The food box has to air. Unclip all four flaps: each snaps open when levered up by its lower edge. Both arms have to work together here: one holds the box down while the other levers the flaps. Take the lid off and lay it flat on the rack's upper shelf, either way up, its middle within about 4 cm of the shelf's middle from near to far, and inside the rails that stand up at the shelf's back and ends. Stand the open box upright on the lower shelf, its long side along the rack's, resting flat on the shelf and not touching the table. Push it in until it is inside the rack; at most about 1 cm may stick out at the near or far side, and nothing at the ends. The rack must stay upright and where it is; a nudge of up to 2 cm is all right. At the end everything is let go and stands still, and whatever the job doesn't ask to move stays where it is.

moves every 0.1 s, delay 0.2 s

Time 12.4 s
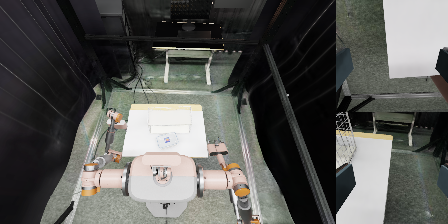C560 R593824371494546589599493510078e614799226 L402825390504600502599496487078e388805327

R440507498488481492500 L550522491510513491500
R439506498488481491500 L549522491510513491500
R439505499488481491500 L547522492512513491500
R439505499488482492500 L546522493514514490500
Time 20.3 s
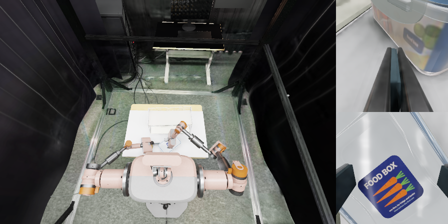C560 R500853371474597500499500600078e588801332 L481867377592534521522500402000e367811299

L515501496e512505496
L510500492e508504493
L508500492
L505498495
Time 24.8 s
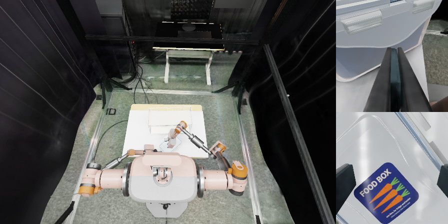C560 R500853372474597500499499600078e588801332 L486866354590543511512500401000e363811289

L498487497
R501502500 L497487496
R502502500 L495486495
R502502500 L495486495
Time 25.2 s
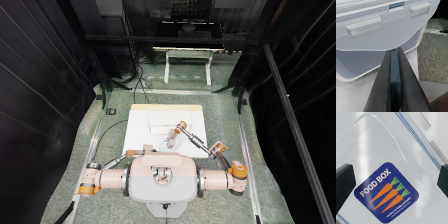C560 R499852371473596500499500600078e588801332 L484864352589545511512499401000e361810288

R502503500 L495486495
R502503500 L495485495
L492486492
R500502498 L486492486
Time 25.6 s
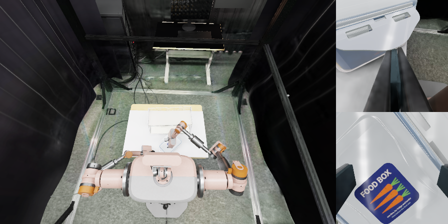C560 R500853372474597501499499600078e588801332 L482858350590542511512500401000e356808285

R500502498 L487495488
R500501498 L490496492
R500501498 L495498496
R500501498 L498500499
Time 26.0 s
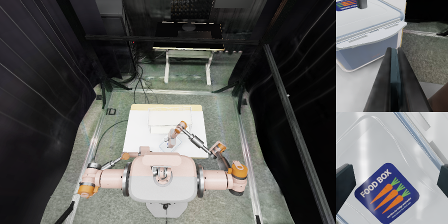C560 R500853372474597501499499600078e588801332 L478856346590542511512500401000e352806282

R500501499
hold
R500502498
R500502498
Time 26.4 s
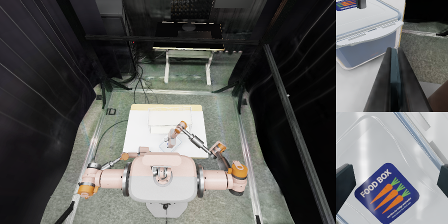C560 R500853372474597500499499600078e588801332 L477855345590542511512500401000e352806281

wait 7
R501499499 L500495500499501503500
R502496499 L500491500499500506500
R506489500500500501500 L501480501499500512540
R510483503500501502500 L502473501498500518540
R518488507501504510460 L511474509499500520540
R525495510503507517460 L519480516499499520539
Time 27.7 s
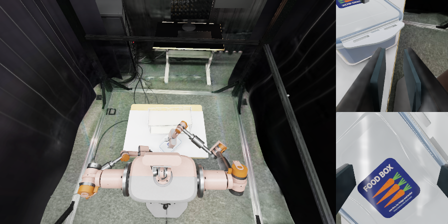C560 R502850372474596500499500600078e593802329 L476850345581558509514497401039e358808284

R533503511503509520460 L528487523498499520527
R535505511503510522460 L534492527498500520506
R537506511503511523472 L536495529498500521500
R537506511503511524493 L536495529498499521500
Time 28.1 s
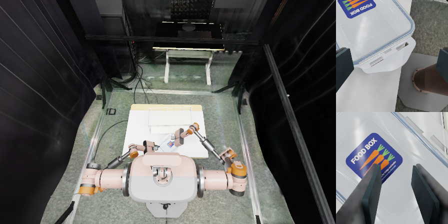C560 R513850377448585509510495599007e610806316 L485846353560580508516497401078e380813299

R537506511502511524500 L536494529498499520500e577483553
R538507511501511523500 L535495528497500520500e575474549
R536507510501511522500 L533496526496499520500
R534506510501511521500 L531497525497499519500
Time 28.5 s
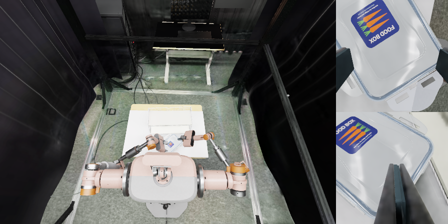C560 R527851381425562523525495597000e624810295 L499845364533594505519499402078e409808321

R524505507500508515500 L523503518498500513500
R515503505499505510500 L513509511499500507500
R506500502499502505500 L504515506500500504500
L500517502
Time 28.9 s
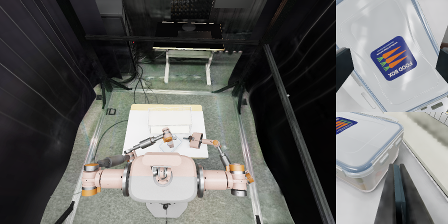C560 R537853384416543532535499594000e627811283 L509846371514599502520499402078e426797334

L499513500
L500508500
L500504500
Le501503496
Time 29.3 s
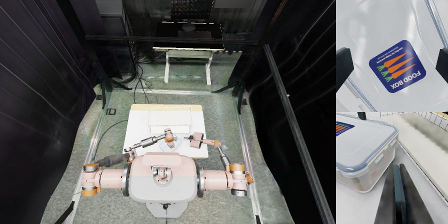C560 R538853385416543533536500593000e626811282 L509852371513599502520499402078e427795336

hold
hold
hold
hold
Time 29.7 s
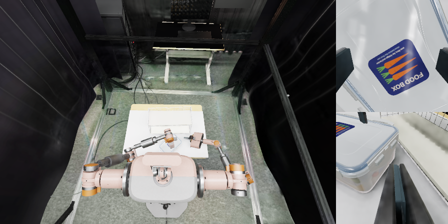C560 R538853384416543533536500593000e626811282 L509852371513599502520499402078e427796336

R499503501
R499507501 L500501500
R498514501 L500503500
R498519502 L500505500
R496522502 L500505500
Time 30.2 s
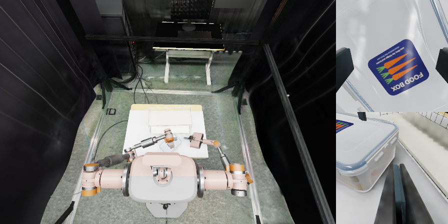C560 R538856385416542533536500593000e624812283 L509853371512599502520499402078e427796336

R495522502 L500503500
R492517501
R489513501
R486509502
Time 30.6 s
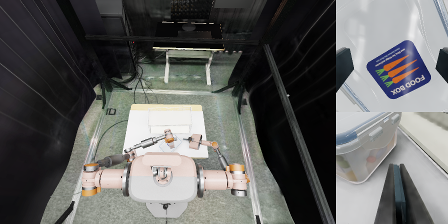C560 R536864385416543532536501593000e620813284 L509854371513599502520499402078e427796335

R484506502
R480503501
R477502499
R482501496
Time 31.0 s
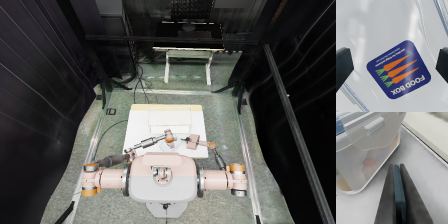C560 R529867386415542533536501593000e616814285 L509854371513599502520499402078e427796335

R489500495
R495499496
R497497497
R499494498
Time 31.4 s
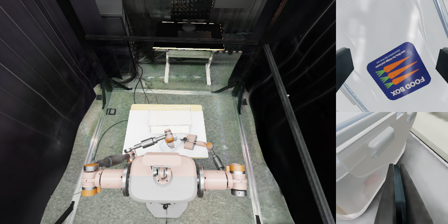C560 R525867386416543534537500593000e613815285 L509854371512599502520500402078e427796335

R500491500
R501489501
R502489502
R504489502
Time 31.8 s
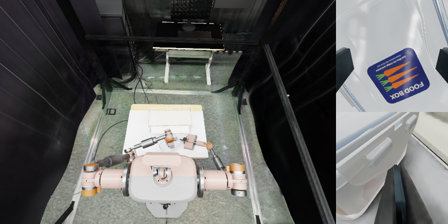C560 R525865385416543533537501593000e615815284 L509853371513599502519500402078e427796335

R506489503
R509489503
R512489503 L498502500
R514489503 L497503500
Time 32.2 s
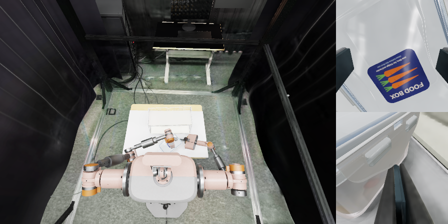C560 R528863384416544532536501593000e617814284 L510852371514599503518500402078e427796335

R514488503 L497503500
R517498491501498503500 L497503499
R520510479502496504500 L497503499
R514517472500497504500
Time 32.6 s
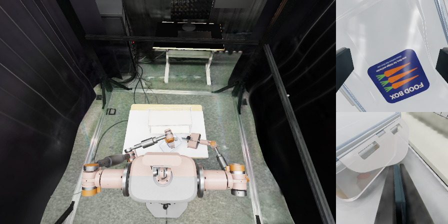C560 R533858385414540532535499594000e620813282 L509854371513599502519499402078e427796335

R507515470500497504500
R495511467500497503500
R486508466500498503500
R480505470500498502500
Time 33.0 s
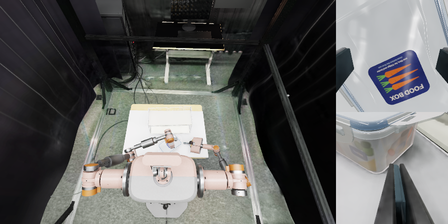C560 R536865372411537528530500595000e620813275 L509854371513599502519499402078e427796335

R478504475500498502500
R477503481
R476503484
R479501495
